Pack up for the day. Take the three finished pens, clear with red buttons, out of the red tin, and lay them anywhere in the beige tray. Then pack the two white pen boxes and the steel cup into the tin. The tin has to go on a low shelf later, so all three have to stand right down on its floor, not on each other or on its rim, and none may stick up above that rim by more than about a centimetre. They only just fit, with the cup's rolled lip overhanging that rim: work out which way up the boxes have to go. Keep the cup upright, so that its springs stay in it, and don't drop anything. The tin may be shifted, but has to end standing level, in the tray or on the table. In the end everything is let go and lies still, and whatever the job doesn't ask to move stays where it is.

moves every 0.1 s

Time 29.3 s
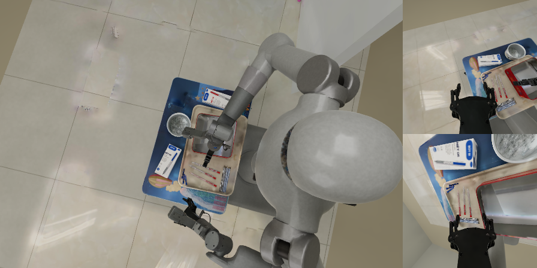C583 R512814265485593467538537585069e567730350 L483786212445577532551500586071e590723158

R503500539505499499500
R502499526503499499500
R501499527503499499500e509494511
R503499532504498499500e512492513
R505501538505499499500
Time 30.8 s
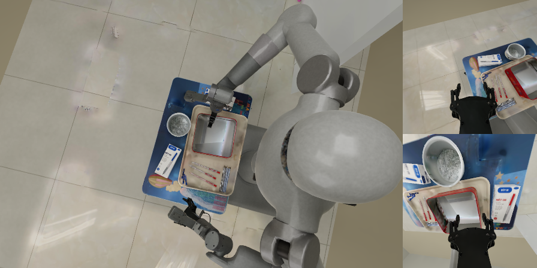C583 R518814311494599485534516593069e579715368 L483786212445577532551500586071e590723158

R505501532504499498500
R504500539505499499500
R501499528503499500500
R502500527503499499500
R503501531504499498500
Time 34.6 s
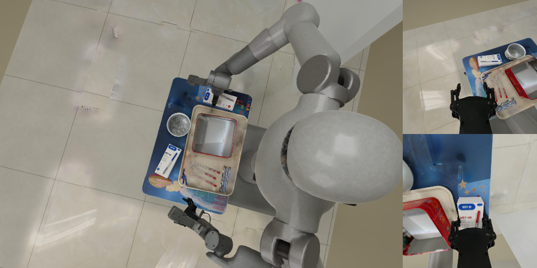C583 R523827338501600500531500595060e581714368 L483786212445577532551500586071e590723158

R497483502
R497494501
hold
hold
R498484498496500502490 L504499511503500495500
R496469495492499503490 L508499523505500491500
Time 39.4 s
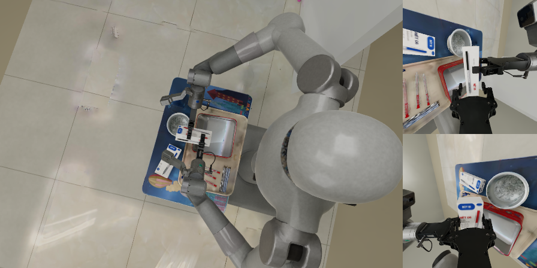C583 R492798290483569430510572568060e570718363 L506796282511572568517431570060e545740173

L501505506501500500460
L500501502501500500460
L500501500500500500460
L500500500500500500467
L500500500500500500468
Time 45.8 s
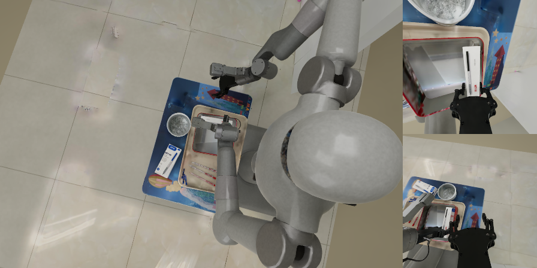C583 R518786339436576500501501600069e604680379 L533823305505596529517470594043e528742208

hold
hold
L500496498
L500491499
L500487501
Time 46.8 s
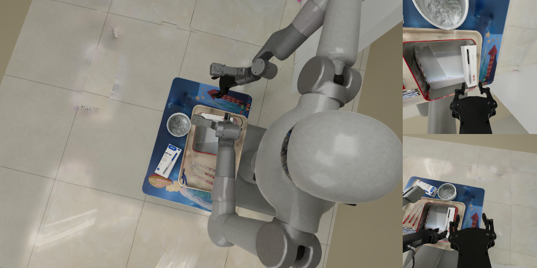C583 R518786339436576500501501600069e604680378 L533811305505596529517471594043e524740207

hold
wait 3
R491505488501494499500 L496491493500501501500
R483511477502489498500 L493482487500501502500
R477511472501488499500 L490479485501501503500
R476511472500488500500 L488483479501501504500
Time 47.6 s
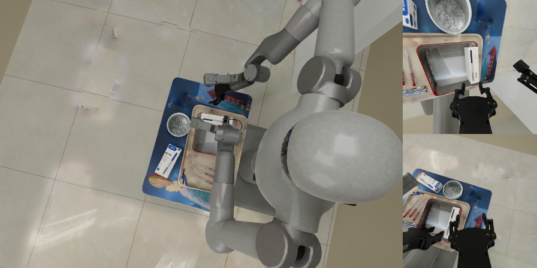C583 R513791331439579493486499599069e601688378 L531805299502596529519471594043e521738201

R476512472500487499500 L484488472500501505500e481486473
R477512473501487499500 L482491469500501505500e479483472
R476510473501488499500 L481490469500502506500
R476511472501488499500 L483491469499502505500
R477511472501488499500 L484491470499502505500
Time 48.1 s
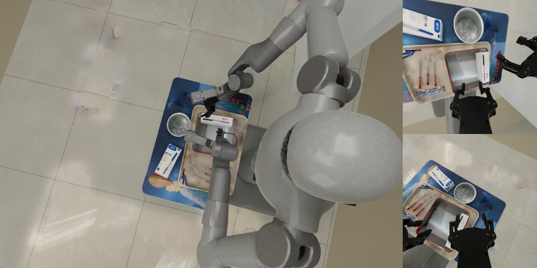C583 R502798317444581481464498593069e592702375 L522800284495596529523473594043e515731187

R478512472500487499500 L484491470500502505500
R477512471500487499500 L484490469500502505500e489479470
R477512473501488499500e477525486 L484491469500502505500e489477471
R477511472501488499500e476523484 L482490469500502506500
R477511472501488499500 L483491468499502506500
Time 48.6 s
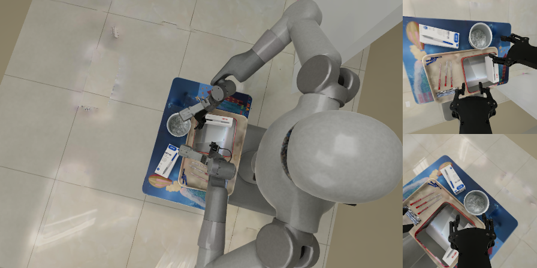C583 R492805303452583470444498583069e580713369 L514795269487595529528476593043e512722172

R477511472501488499500 L484491469499501505500
R477511472501487499500 L484490470500501505500
R477512472501487498500 L483490469500502505500
R477512473501488498500 L484491469499502505500
R477512473501488499500 L484491469499502505500
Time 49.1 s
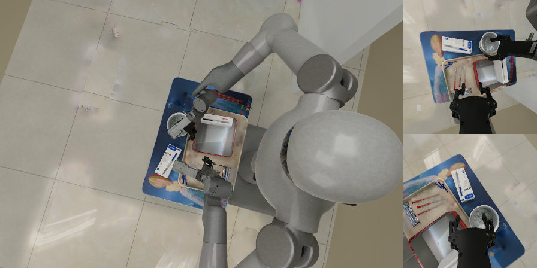C583 R482812290463585461426499568069e564719360 L505790254480594529533479592043e514712158

R478512474501487499500 L485491469500502505500
R480511476501488499500 L485491471500501505500
R485506484501493500500e482505482 L491495481
R490508488501494500500e487505485 L496498493
R493511489501494499500
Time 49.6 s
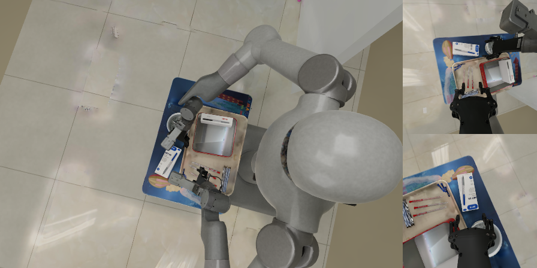C583 R476817281472586457416500555069e552721351 L501788244475592529535481592043e518704149

R493511490501494499500
R493508492500496500500
R495506494500497500500
R496505494500497500500
R496503495500497500500
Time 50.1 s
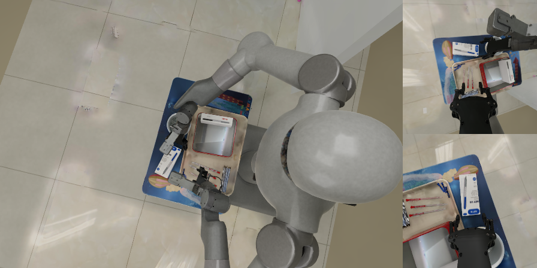C583 R474822278476586456413500549069e547722346 L501788244475592529535480592043e518704149

R496503495501497500500
R496503495
R496503494500497500500
R497502496
R497500498
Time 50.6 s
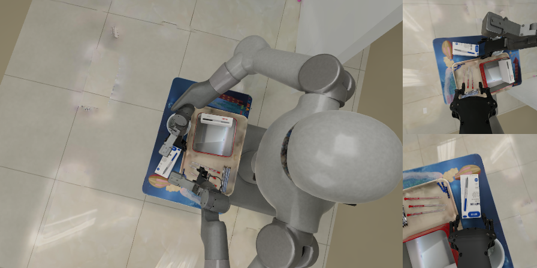C583 R473824277478587455411500545069e545722343 L501788244475592529535480592043e518704149

R498499499
R499499499
R499499498
R499498498
R499498498
R499499499
R498499499
R498499499
R499498498
R499498498
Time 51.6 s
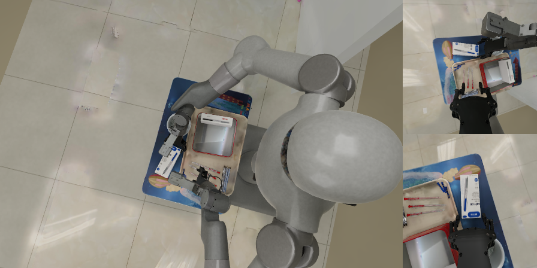C583 R473824276478587455411500545069e545722342 L500788244475592529535480592043e518704149

R499498499
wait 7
R497506497
R495512495
R497513492
R500512493
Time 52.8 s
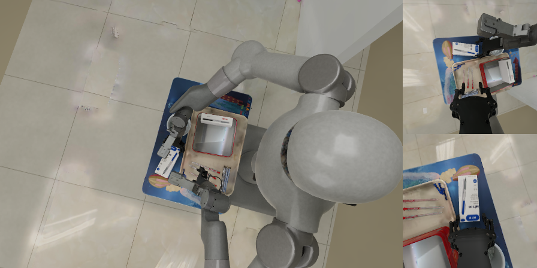C583 R471827275477587456411500545069e543723338 L500788244475592529535480592043e518704149

R500511493
R500511493
R500512493
R499512493
R500508495500501500460
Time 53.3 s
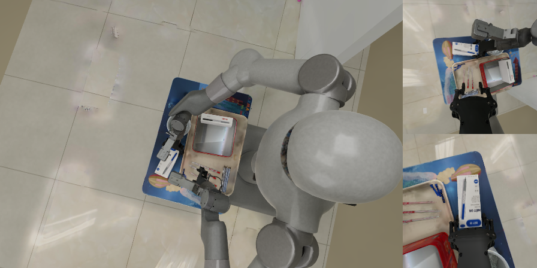C583 R470832273477587456411500545065e542725332 L500788245475592529535480592043e518704149

R502503497500501500460
R502501499500500499460
R502502499500500499460
R501501499500500500460
R502501499500500500460
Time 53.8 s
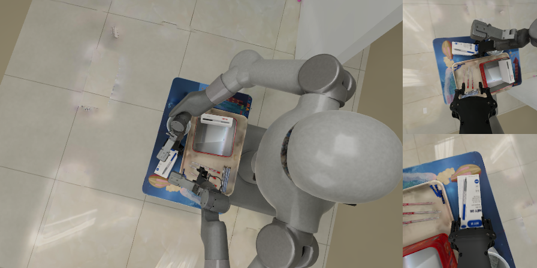C583 R469832272477587456411500546058e542725332 L500788245475592529535480592043e518704149

R502495499
R502489499
R499480499
R498473499
R497481499
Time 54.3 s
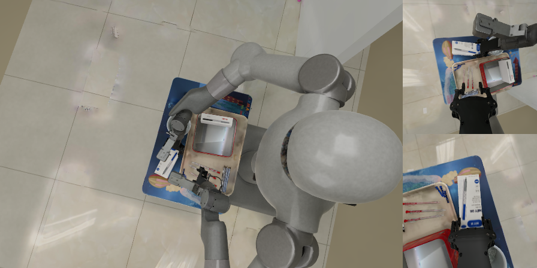C583 R471825272478587456411500546058e542723337 L500788245475592529535480592043e518704149

R498492499
R499499499
hold
hold
R499499497
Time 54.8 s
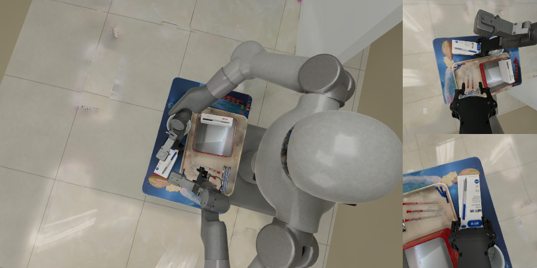C583 R470824273478587456411500546058e543723339 L500788245475592529535480592043e518704149

R499499497
R500499498
R500499498
R500499498
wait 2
R499485499496504498490
R499471499492507497490
R501471504489510496490
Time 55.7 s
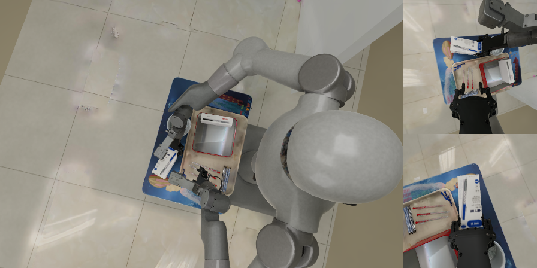C583 R470817272477584451414507551058e545722343 L500788245475592529535480592043e518704149

R505478508487512495490
R512487514487513494490
R515490517487513494490
R516491518487513494490
R517491518487513494490
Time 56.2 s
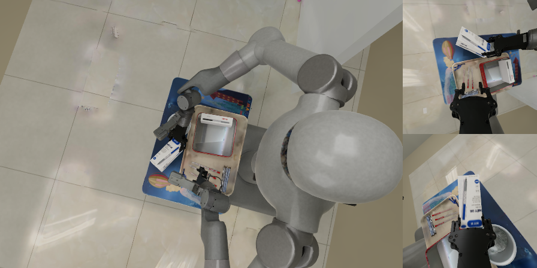C583 R476809278472573438430529565058e557723353 L500788245475592529535480592043e518704149

R516492517488512495490 L495496514505497498508
R515493516489511495490 L490493528510493496508
R511495511492508496490 L489493525509493497506
R511495511492508496490 L489494525510493497505
R512492512489509496490 L488493530512492496500
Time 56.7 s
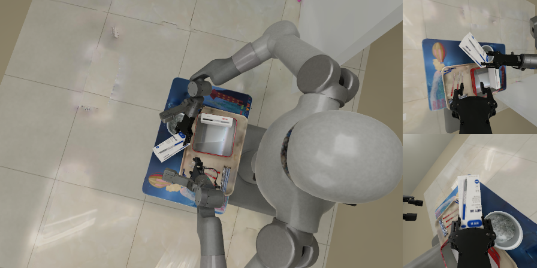C583 R482805285466563431445546569058e569723358 L496784256477588541524464590053e516707152

R511495512492507497490e522503505 L490495525509494497500
R511495512492508496490e522502504 L490494525509493497505
R513492512489510495490 L489493530511492496505
R511496512492508496490 L491494526509494497500
R511496511492508496490 L491495525509493497500e503516510
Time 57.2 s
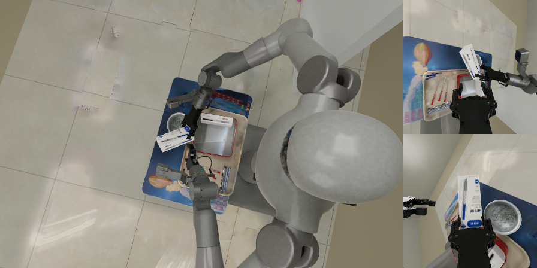C583 R487802291459555427459560568058e579723361 L491781270476581553511448585059e515712157

R511492511491508497490 L490495527510493496500e504517511
R512495512492507497490 L492496525510493496500
R509496509493506497490 L493502519506495498500
R507497506495505497490 L495507514503498498500
R506497505496504498490 L496508512
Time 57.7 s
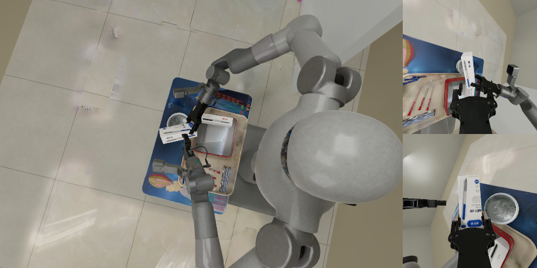C583 R491800295453548426470570565058e586721363 L487781280475576560502439579059e515718163

R505497504497503499490 L497507509501499499500
R504498504497502499490 L498505508
R503498503497502499490 L498505506501499499500
R502499503498502499490 L498504506
R503499503498502499490 L499505506501499500500
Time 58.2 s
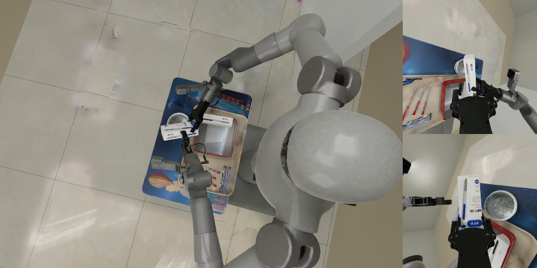C583 R492799297451546426474574562058e588721364 L486783283475575561501437578059e514720166

R502498502 L499504506
R502498502498502500490 L500505504501499499500
R501498501 L500503502
hold
hold
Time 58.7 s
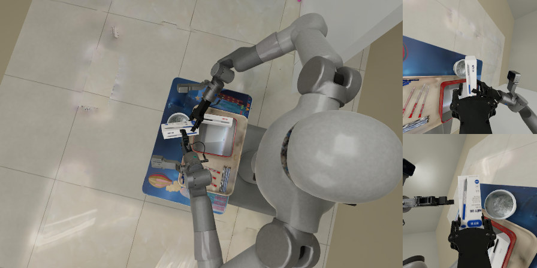C583 R493798298449544426475575562058e589721364 L486784285474575562500436577059e514721167

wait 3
L498505505
L497510509499500501500
L498513511
L499514511
L498512509
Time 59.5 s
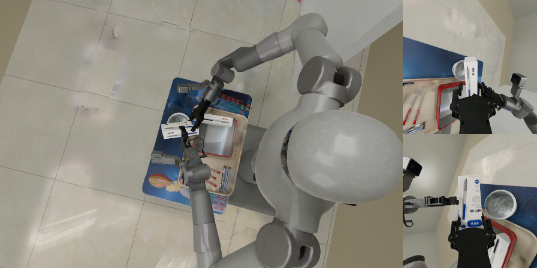C583 R493798298449544426475575561058e589721364 L484789289474575561500437577059e514724172

L498510507
L497510507
L497510507
L499506504499501500460
L501502501499501501460
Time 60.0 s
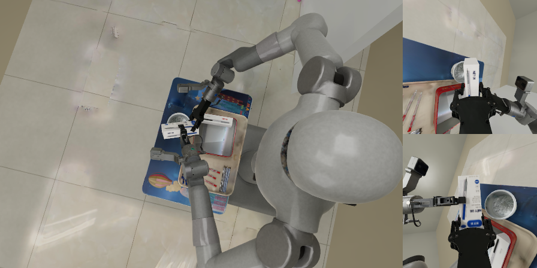C583 R493798298449544426475575561058e589721364 L483793292474575561500437578041e513726176

L500500500500501501460
L501500501500501500468
L501500501500500500468
L501500501500500500468
R501501499500499500514 L501499500
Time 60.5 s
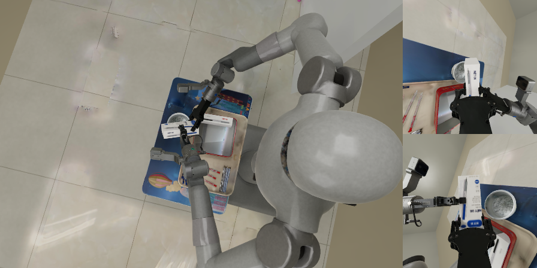C583 R493798298449544426475575561058e589720364 L483793292474575561501437578033e513726176

R501501499500499500513 L501499500
R500500499500500499511
hold
hold
hold
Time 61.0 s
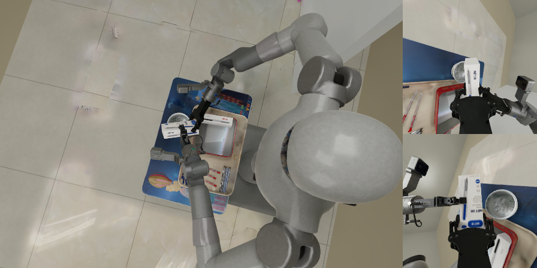C583 R493798297450544426476575561069e589720365 L483793292474575561501437578033e513726176

hold
R507494512
R515488524
R517488526502500500500
R513492523507500498491
R510493521511500497491
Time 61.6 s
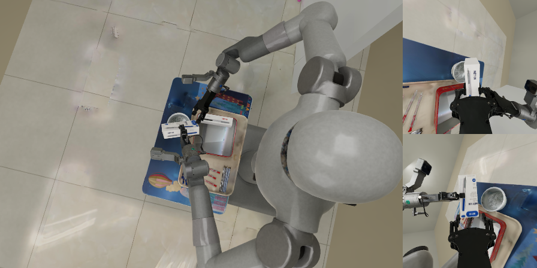C583 R499793308450550429477572566065e594712370 L483793292474575561501437578033e513726176

R507495519513499497488 L514504502496503498490
R505498514514499496493 L529509503491507495490
R502498511512500497495 L532507507492508495490
R501497510511500497493 L530505507492507496490e502508514
R501498512512499496494 L534507505491507495490e503510516
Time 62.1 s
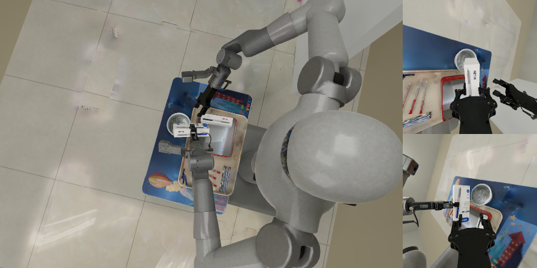C583 R501793315455568442482556581052e596705374 L496797292485585550505450586033e512728181

R500497510511499498500 L532506507493506495490
R500497511511500498493 L532507506492506495490
R502498512513500496494 L534509505491507495490
R500497511512499497500 L531508505492507495490
R500497509510499498494 L528508504492507496490
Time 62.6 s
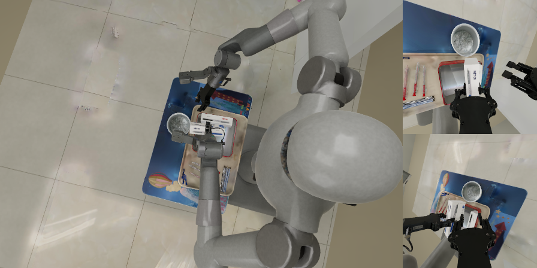C583 R502792321460581458484539591044e595702375 L513801294498593538511463592033e513731190

R501498510510500498494e501503499 L526507504492506496490
R501498509509500498500e501504498 L525506504493505496490
R501499505507500498500 L519505504494504497490
R501500501503500499500 L510503502497503498490
R500498505507499498494 L503501502
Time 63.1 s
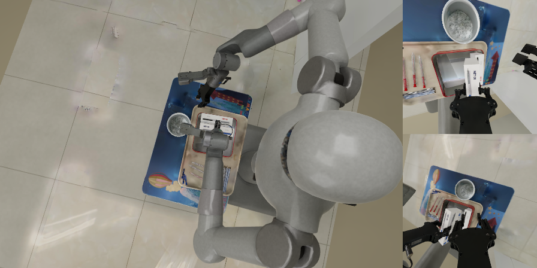C583 R503792325463588470485527595039e595703374 L522804295505596529517471594034e512732198

R501499510511499497494 Le492494501
R499497508510499498500 Le491493501
R499498503505500499500 L497500499
R499498502504500499500
R501499505506500498500
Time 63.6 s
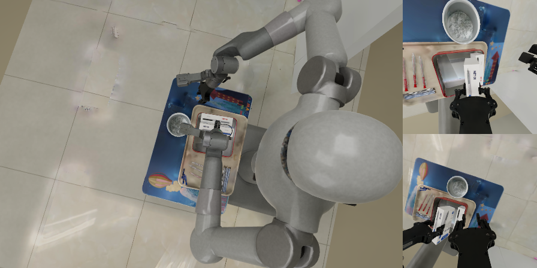C583 R503792329467593483486513598034e593704374 L522804295505596529517471594034e510730198

R500499505507500498500
R500499504506500498500
R500499504506499498500
R500499503504499499500 Le495496501
Le495496501
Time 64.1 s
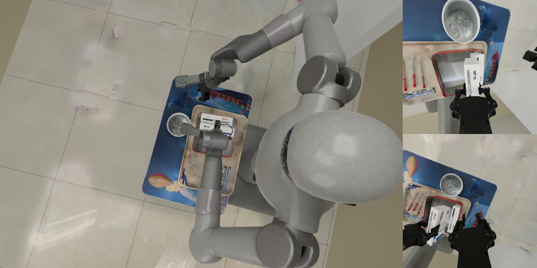C583 R503791332470595492486504599034e591706373 L522804295506596529517471594034e510730198

hold
hold
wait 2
L500515501
L500529501500499501490
L503538499
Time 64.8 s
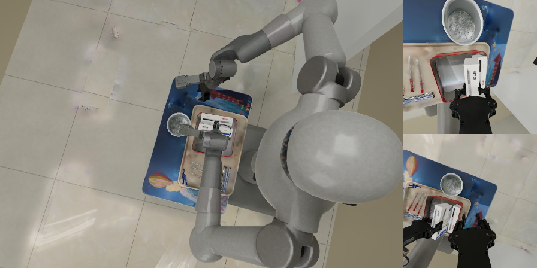C583 R503791331470595491485504599034e591706373 L521811295504596529516470594034e511731199

L504538500
L502527499
L502517500
L502514503
L503510504e508506505
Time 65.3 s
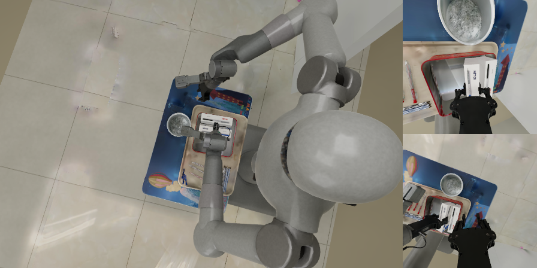C583 R503791331470595491485504599034e591706373 L522822296504596529516471594034e514733202

L503505504e507505504
L502502506
L501501507
L501501504500500500514
L501501501500500500511
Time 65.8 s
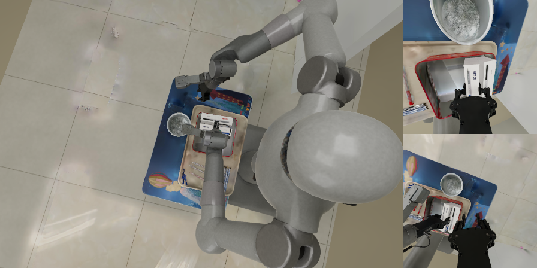C583 R503791331470595491485504599034e591706373 L522823298504596529516471594038e515734204

L501501500500500500509
hold
hold
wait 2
L500495500
L500490500
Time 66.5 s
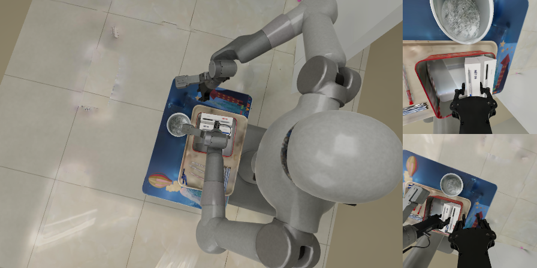C583 R503791331470595491485504599034e591706373 L523822298504596529516471594043e515734204

L500486501
L499486500
L499477500
L500469500
L499478502
